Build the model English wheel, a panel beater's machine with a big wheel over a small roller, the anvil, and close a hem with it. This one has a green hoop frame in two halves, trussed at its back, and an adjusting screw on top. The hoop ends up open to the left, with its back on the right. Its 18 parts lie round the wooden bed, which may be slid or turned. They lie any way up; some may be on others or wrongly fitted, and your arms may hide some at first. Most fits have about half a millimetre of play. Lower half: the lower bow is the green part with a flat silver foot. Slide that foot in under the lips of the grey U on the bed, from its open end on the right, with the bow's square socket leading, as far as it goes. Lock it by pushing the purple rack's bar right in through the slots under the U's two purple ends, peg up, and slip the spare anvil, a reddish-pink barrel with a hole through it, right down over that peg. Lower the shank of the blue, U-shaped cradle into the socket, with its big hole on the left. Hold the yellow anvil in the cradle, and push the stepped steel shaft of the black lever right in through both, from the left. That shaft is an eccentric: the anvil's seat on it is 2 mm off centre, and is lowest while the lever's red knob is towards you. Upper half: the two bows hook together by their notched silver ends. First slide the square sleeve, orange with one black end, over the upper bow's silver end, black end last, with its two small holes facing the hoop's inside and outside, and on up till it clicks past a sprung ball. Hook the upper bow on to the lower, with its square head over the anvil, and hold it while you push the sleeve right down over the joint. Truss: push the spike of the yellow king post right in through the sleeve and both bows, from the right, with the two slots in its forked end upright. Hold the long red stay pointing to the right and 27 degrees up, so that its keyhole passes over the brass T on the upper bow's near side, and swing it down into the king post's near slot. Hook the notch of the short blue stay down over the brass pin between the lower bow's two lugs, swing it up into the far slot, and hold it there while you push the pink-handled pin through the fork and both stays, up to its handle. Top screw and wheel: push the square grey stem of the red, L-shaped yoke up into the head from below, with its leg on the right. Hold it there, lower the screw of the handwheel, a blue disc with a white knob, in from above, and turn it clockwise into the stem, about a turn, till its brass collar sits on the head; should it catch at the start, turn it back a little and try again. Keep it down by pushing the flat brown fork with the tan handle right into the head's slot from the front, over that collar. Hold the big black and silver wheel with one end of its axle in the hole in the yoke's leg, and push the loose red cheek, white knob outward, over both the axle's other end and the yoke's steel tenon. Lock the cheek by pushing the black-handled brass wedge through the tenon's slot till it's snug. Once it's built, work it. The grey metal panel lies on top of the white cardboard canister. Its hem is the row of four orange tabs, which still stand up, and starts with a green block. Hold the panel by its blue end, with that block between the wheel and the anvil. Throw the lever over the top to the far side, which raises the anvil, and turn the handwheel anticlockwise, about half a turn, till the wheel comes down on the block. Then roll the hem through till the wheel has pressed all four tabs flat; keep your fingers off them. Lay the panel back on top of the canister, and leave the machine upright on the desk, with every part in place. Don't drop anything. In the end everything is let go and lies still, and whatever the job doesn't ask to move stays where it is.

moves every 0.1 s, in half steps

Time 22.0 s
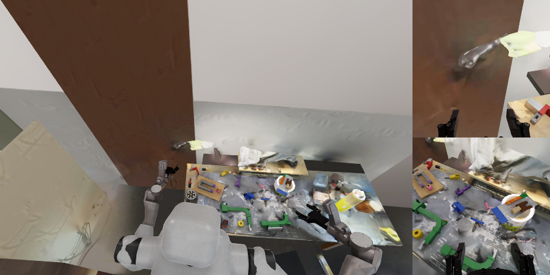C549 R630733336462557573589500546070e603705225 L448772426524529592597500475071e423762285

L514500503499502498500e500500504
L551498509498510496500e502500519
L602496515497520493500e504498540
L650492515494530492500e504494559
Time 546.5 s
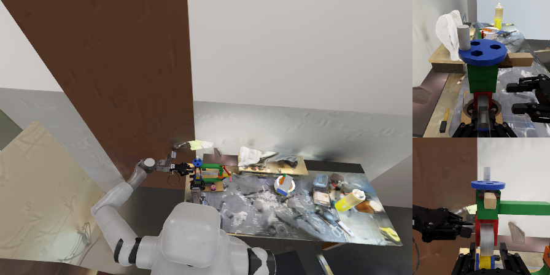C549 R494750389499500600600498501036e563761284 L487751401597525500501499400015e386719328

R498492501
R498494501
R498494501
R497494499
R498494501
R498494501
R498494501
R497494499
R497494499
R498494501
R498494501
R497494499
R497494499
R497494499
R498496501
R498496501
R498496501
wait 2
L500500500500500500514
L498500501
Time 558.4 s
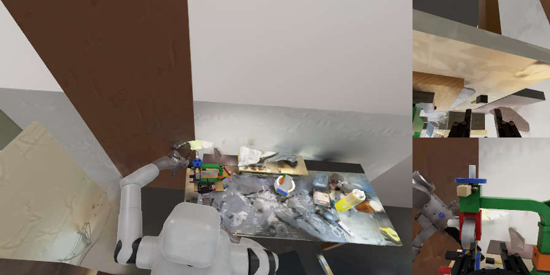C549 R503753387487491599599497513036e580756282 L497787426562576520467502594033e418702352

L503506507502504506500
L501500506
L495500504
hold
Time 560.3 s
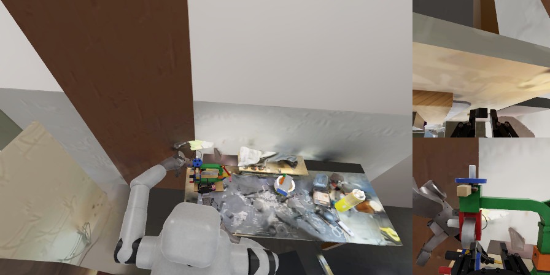C549 R503753387487491599599497513036e580756282 L502793429560577521468499595019e428707353

L503506497499500498479
L503506497499502498484
L501504497498500501485
L501504497498500501485
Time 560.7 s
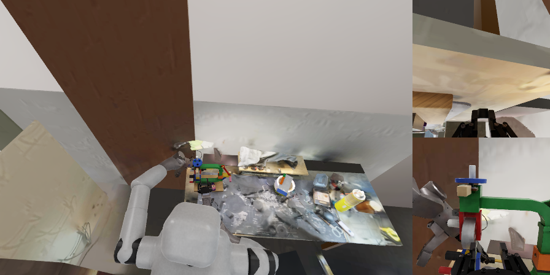C549 R503753387487491599599497513036e580756282 L502793429560577521468500595015e429707352

L501504497500500500485
L501500497
L500496496
L500478496
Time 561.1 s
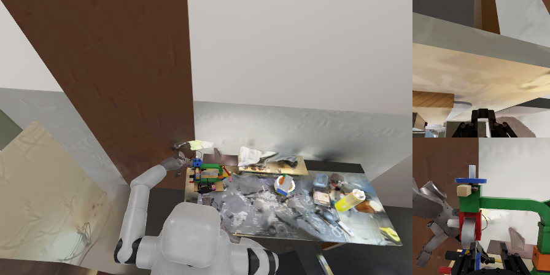C549 R503753387487491599599497513036e580756282 L502793428560577521468500595015e428706353

L502462499
L503454501
L502454499
L502454499
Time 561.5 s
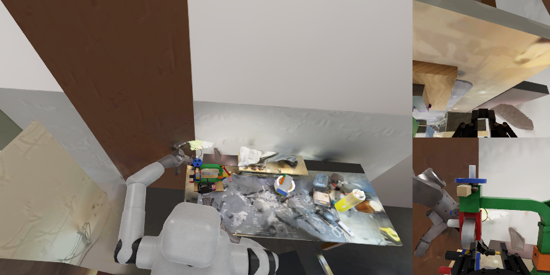C549 R503753387487491599599497513036e580756282 L502785428560577521468500595015e424701353

L502452499
L503452501
L503452501
L504470498
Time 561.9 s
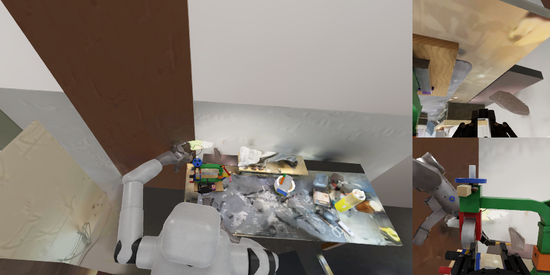C549 R503753387487491599599497513036e580756282 L502776429560577521468499595015e422696353

L504488498
L503498497
L504498498
hold
hold
L504498498
L504498498
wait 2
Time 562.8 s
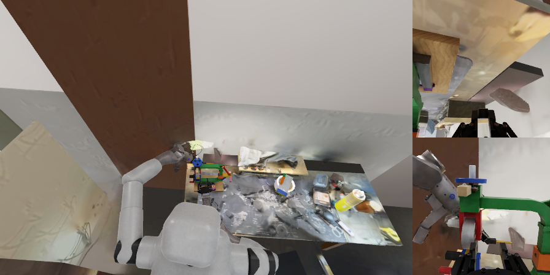C549 R503753387487491599599497513036e580756281 L502775428560577521468500595015e422696353

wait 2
R505512496495496504500e508498488
R517540484484490520500e525492461
R536560467474482537500e542484430
R551554452474480546500e555470409
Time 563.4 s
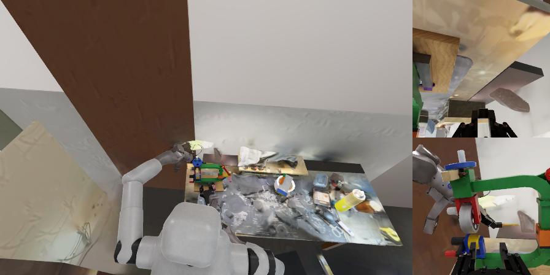C549 R506761382477500597596519522036e586754273 L502775428560577521468500595015e422696353

R562528447481486547500e555462409
R558504452489490541500e547460426
R542494467496494526500e532470452
R520498485499498507500e515486478
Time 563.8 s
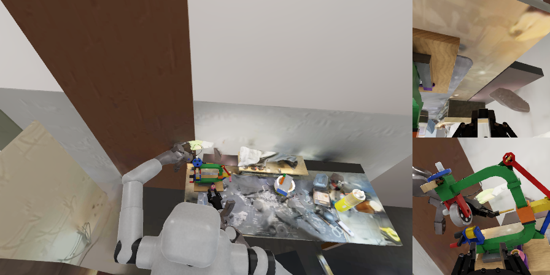C549 R516762375470500596586543527036e594747260 L502775428560577521468500595015e422696353

R505500496
hold
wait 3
R500500496502496504500e504496498
R500504480507488510500e516486496
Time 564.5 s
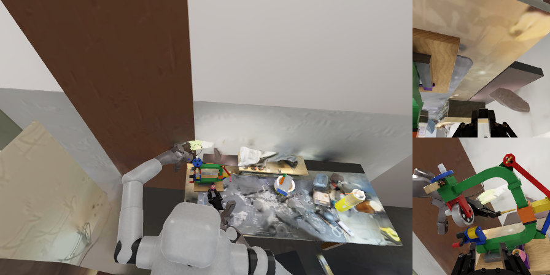C549 R515761373468497595584545530036e595746259 L502775428560577521468500595015e422696353

R508512462513482514500e530474494
R519516446514478513500e538464492
R530510442517480510500e540460492
R536504448517484508500e533464495
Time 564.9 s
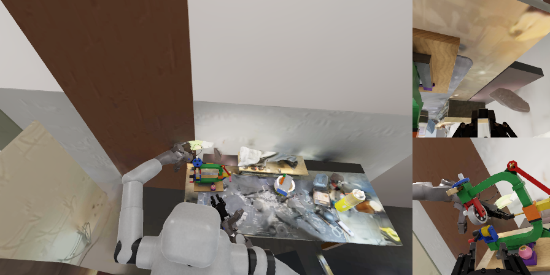C549 R520761363456480587573548548036e602740258 L502775428560577521468500595015e422696353

R527506462510490504500e522476495
R513506484e508490499
R503506497
hold
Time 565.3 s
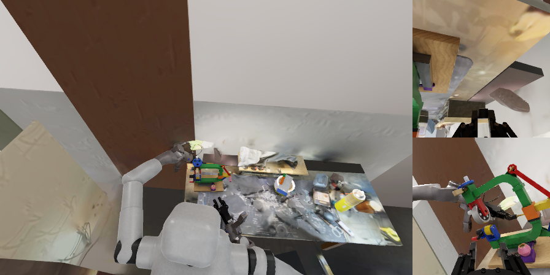C549 R522762360453477585571547552036e604737257 L502775428560577521468500595015e421695353

hold
hold
L477484488496500491490
L457466475492502482490
L435466480495498478490
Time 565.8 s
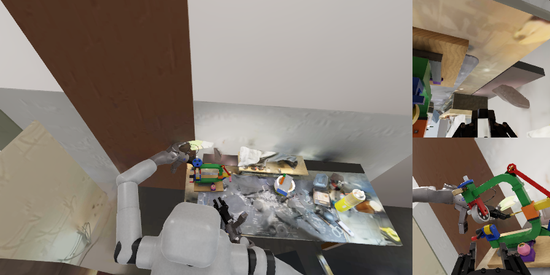C549 R522762360453477585571547552036e604737257 L497771425567572518469506595015e414695351

L434472483498496479490
L436480482497496482490
L435494486498486490490
L431510490500478496490
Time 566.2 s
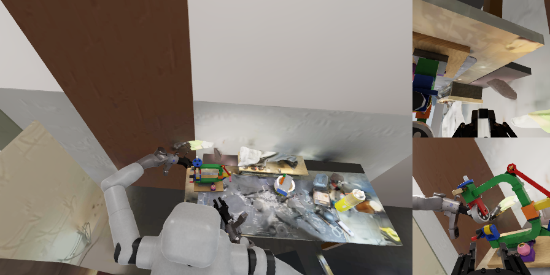C549 R522762360453477585571547552036e604737257 L483768423572565523462510592015e399694345

L443512488501482497490
L454510483498478505490
L459512476496470510490
L467502468495470513490
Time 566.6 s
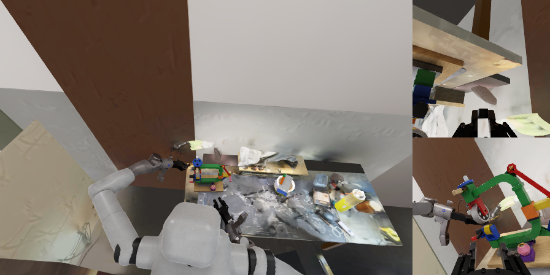C549 R522762360453477585571547552036e604737257 L473771420563569535444509582015e389693338

L474496463494470516490
L484484461496472515490
L488480457496472515490
L493478453495470513490
